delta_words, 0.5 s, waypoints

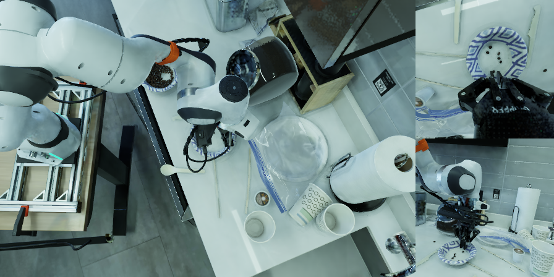R 50 1033 338, -2 100 0, -15 0 99, 15. Camera 1071, 0 95 30, 100 0 0

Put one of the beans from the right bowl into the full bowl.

R left 6 down 23 away 1 tipright 1 open 1
